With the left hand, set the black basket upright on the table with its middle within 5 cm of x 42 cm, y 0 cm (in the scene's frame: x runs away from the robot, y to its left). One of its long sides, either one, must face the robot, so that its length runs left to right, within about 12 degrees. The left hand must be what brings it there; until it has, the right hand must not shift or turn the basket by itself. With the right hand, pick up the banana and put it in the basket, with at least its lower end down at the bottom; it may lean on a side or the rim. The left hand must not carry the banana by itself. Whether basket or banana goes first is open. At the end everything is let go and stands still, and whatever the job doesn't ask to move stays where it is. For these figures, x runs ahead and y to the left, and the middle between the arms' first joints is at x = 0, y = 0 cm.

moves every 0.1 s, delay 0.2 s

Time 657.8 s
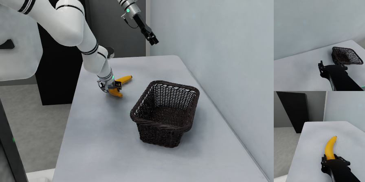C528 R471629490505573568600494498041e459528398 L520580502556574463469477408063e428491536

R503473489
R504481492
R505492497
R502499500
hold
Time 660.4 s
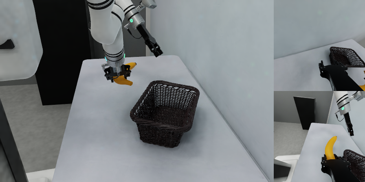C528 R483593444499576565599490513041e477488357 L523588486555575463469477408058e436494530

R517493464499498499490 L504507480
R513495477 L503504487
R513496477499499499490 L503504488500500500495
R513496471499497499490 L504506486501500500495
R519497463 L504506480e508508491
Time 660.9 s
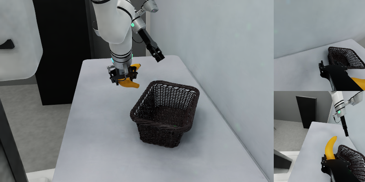C528 R488590432497576565598489518041e475484350 L524591480555575463469477408058e440495526

R513498477 L504503487e502509497
R512499477499499500490 L502505489
R514498472499497500490 L502509488
R519499466 L504507482
R512499477499500499490 L504503487
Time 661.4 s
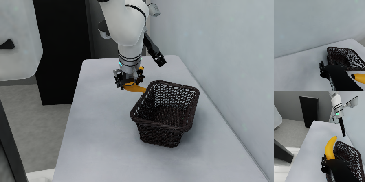C528 R494588419494577564597488522041e473483345 L526594474555575464469478407054e443497523

R509500481499499499490 L503503489
R508500483 L503504490
R510500482 L502504489
R507500485500499500490 L502502491e502506497
R506500488 L502501493e500506499
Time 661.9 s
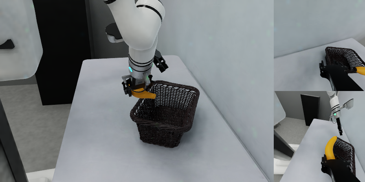C528 R499588409494578563596487525041e472483342 L527596468555575464468478408054e447498518

R504501491 L501503496
R502501493 L500503497
R503501493 L501502496
R503501492 L501502496
R503501492499499500490 L501501495
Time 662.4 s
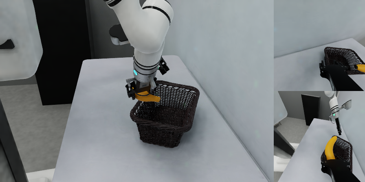C528 R502587404494578563596487525041e472485341 L528597465555575463469478408054e448500516

R501501495 L501500497
L501499498e498505503
Le497505504
L499502501
L499502501
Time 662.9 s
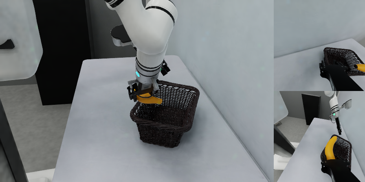C528 R503588402494578562596487526041e472485340 L528597463555575463469478408054e448500515

hold
hold
hold
hold
hold
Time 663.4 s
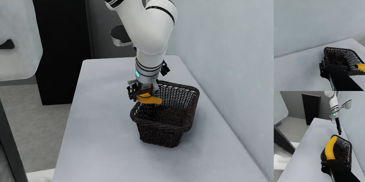C528 R503588402493578562596487526041e472485341 L528598464555575463469478408054e448501516

L502503498
L505507496
L508513492499499500500
L510517490
L510519488e497535488
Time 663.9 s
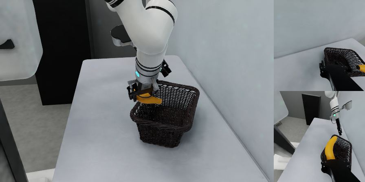C528 R503588402493578562596487526041e472485341 L530599463555575464468479408054e448503515

L509519488e496535485
L506521491
L506519491
L504510493
L502507494498499501460
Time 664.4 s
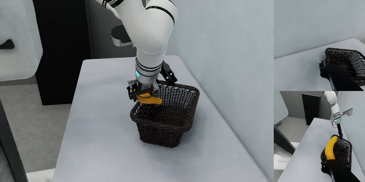C528 R503588402493578562596487526041e472485341 L536607459556575464469479407054e447518508

L504506495499500500460
L502505497499500500460
L499502497499500501477
L499500500500499501491
L500500500500499500492
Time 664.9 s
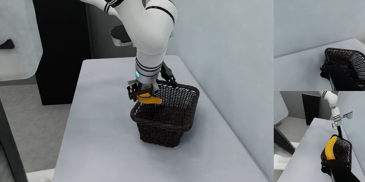C528 R503588402493578562596487526041e472485341 L538611457556574463469477408009e447523503

L500500500501501499493
L500500500500501500493
hold
hold
L500495499
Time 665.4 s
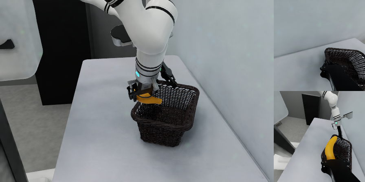C528 R503588402493578562596487526041e472485341 L538611457555575463469477408009e447523503

L500491499
L502485501
L504480501
L504485501
L504492501
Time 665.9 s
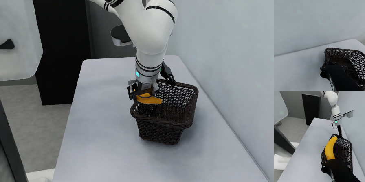C528 R503588402493578562596487526041e472485341 L536608457555575463471476408009e448520505

L503497500
L503497499
L502497499
L502497498
L502498499
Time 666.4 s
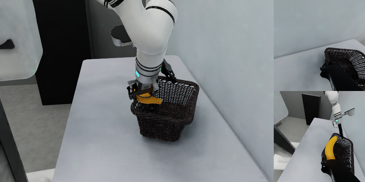C528 R503588402493578562596487526041e472485341 L537606457555575463470476408009e448518506

L502499500
hold
hold
hold
hold
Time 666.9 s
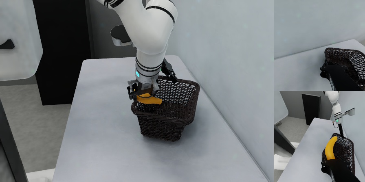C528 R503588402493578562596487526041e472485341 L538605457555575463470477408009e448518506

R501500502 L495499502500498500493
R501500505 L490499505500496500493
R501501510499499499490 L480499512502494499493
R501501514498499499490 L473497517502491498493
R500500511 L478495511503495497493e478514528
R500500511498499499490 L474496518502491497493e463533534
R501502512 L470496526502486496493e455540533
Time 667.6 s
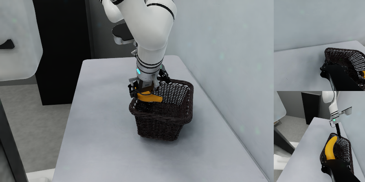C528 R503588405494579561595487527041e473485343 L530606458556576467479475406009e447512511

R500500513499498500490 L477498525502488497493e464531523
R500501512498498500490 L475502522502490499493
R502501513498499499490 L469502517501489500493
R501500512 L474502511500492500493
R499501512498499499490 L475503513500491500493
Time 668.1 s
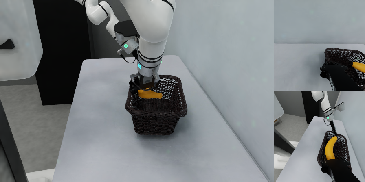C528 R504589410493581558595487529041e474484348 L518605466563574479495477403009e433525521

R500502514497499499490 L471501515500489500493e466526501
R500500513 L476503511501492500493e472522499
R500501513499498499490 L482507508500494501493
R502502514498498499490 L484507507500495500493
R502507518497498499490 L487512504500497500493
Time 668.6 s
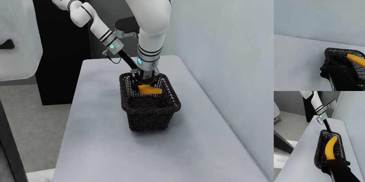C528 R504589416494583555594487530041e476483354 L506605472566575490510478403009e420535523

R501512517496498499490 L494515502e486513493
R500521516496498498490 L498511500e490511493
R500526516496497498490 L499508500
R498530514496497499490 L500503499
R498530513497498499490
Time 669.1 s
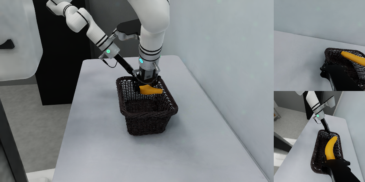C528 R505595424494586550593487534041e477486362 L502610473566575492513478403009e414540521

R498533509
R498533504
R497523501
R497519501
R500518501
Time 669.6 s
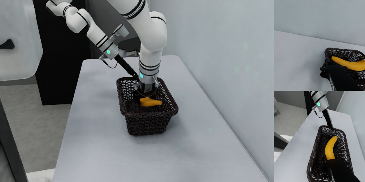C528 R505609428494588547592487536041e478498370 L502610473566574492513478403009e414540520

R499518501 Le495504497
R498513501 Le495504497
R498511501 L499501501
R499509501
R499509501
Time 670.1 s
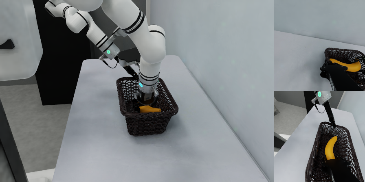C528 R505617428494588547592487536041e477505372 L502610473566574492513478403009e413541520

R499508500
R498508500
R499507500
R499507500
R499504500
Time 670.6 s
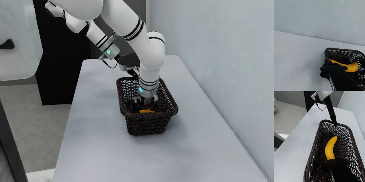C528 R505620429494588547592487536041e476509373 L502610473566574492513478403009e413541520

R499502500 Le497503497
Le497503497
hold
hold
hold
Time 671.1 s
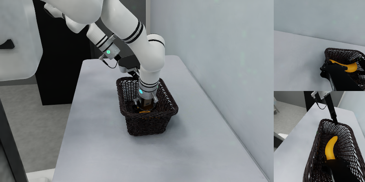C528 R505622429494588547592487536041e476511373 L502611473566574492513478403009e412542519

R499501500499500500517 L500500500500500500540
R500500500499500500517 L500500500500500500540
R500500500500499500515 L500500500500500500535
L501499500500500500515
hold
hold
